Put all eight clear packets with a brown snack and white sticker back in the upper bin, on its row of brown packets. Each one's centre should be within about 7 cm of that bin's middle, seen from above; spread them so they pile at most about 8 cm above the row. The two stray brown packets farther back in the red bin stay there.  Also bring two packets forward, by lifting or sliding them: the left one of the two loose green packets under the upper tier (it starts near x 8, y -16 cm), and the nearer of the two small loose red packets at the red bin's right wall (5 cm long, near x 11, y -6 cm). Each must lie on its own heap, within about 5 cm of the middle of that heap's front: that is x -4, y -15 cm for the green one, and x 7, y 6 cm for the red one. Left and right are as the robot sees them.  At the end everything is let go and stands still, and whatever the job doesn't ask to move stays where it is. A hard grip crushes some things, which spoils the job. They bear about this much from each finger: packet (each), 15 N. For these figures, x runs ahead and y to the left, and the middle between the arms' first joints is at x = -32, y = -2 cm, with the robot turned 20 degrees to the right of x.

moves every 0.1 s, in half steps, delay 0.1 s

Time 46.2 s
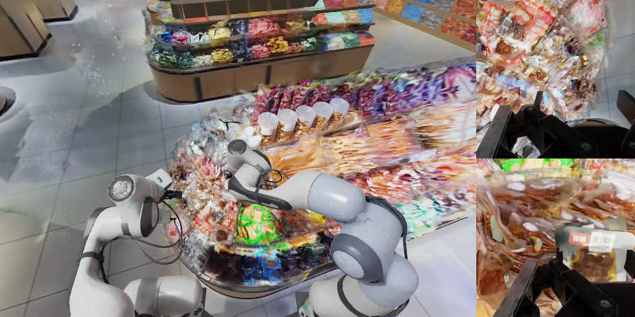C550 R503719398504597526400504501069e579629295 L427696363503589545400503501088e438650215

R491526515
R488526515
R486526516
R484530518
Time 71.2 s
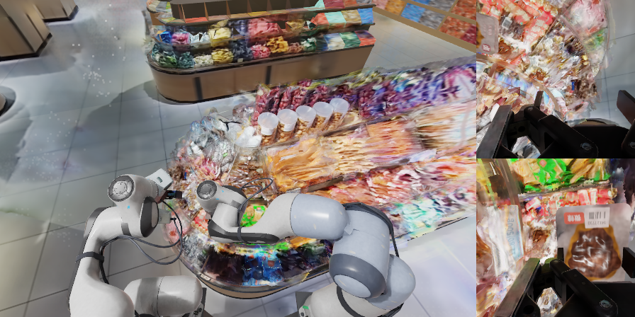C550 R478731360504598521470521407067e573628289 L427696363503589545400503501088e438650215

R572380571507478493500
R587394586507478493500
R594426591506480495500
R593450587506484495500
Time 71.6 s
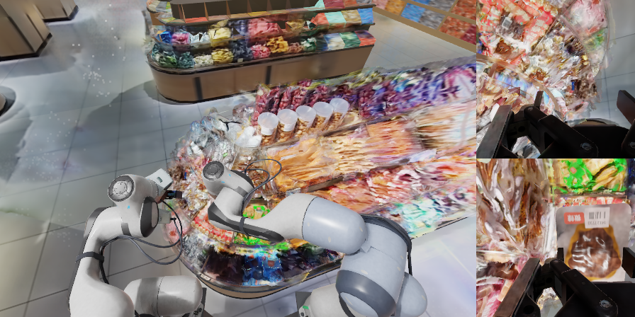C550 R486714369504597523484523404067e575626281 L427696363503589545400503501088e438650215

R588466577506488495500
R584476574506488495500
R582478572506488497500
R582478572506488497500
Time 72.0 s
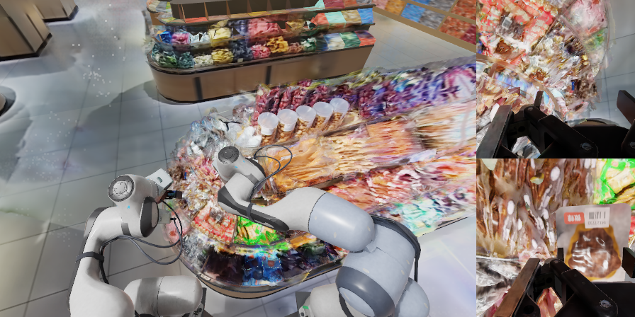C550 R497710381504597523493523403067e577626280 L427696363503589545400503501088e438650215

R580480574506490499500
R572484571508490499500
R563488564508492499500
R550492555506494499500
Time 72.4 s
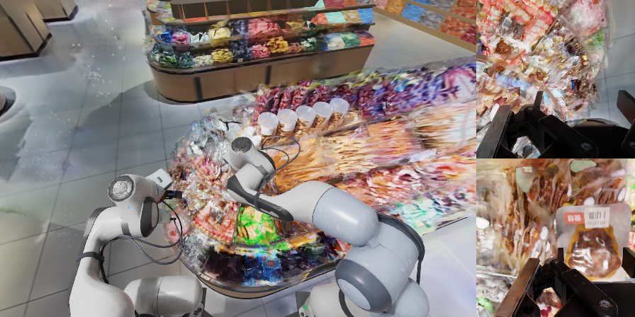C550 R507709390504597523501523403067e578626281 L427696363503589545400503501088e438650215

R534494541506498501500
R522502538506500501500
R514510537506500503500
R512516539506500501500
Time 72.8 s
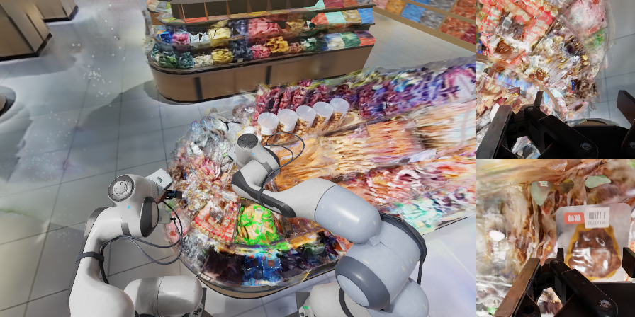C550 R512709394504597524503524403067e579626282 L427696363503589545400503501088e438650215

R514518541
R516518541
R518514542506500499500
R519512544508500499500
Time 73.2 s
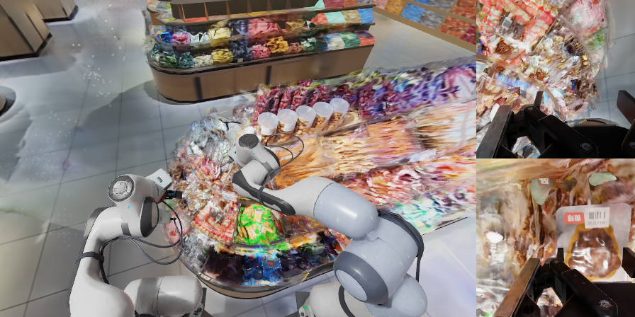C550 R511711395503597523503523403067e579626285 L427696363503589545400503501088e438650215

R519508544508500499500
R518504540510502497500
R518500536510502497500
R517498532510502497500
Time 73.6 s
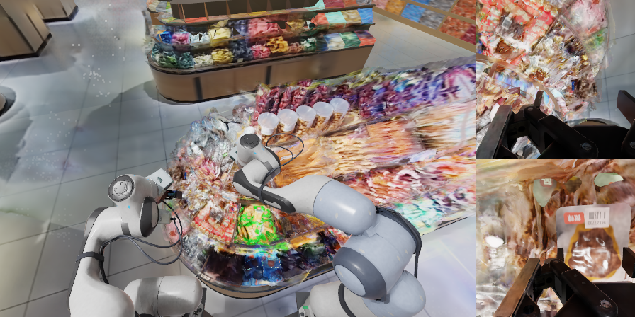C550 R512713397502597522503522403067e579626286 L427696363503589545400503501088e438650215

R515496531510502497500
R517496530510502497500
R517496530510502497500
R515498527508502499500
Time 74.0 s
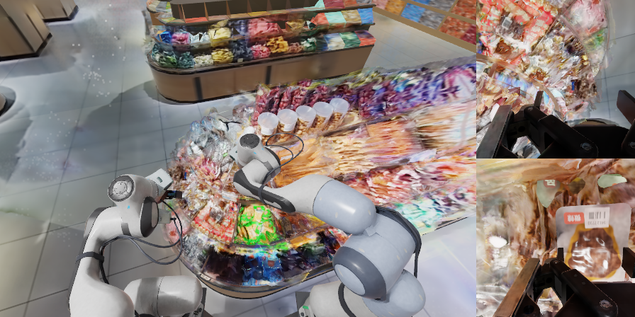C550 R512713398503597524504524403067e579626287 L427696363503589545400503501088e438650215

R510502517
R503502508
hold
hold
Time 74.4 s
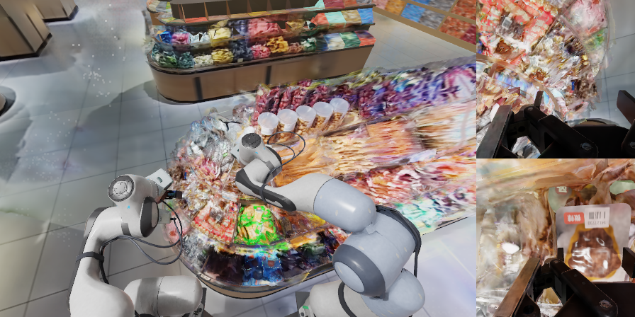C550 R514713401503596526503526404067e579626287 L427696363503589545400503501088e438650215

R498500496
R498500496
R498500496
R500500496
R500500496
R500500496
R500500496
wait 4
R502508500
R502514502
R502520504
R503520506
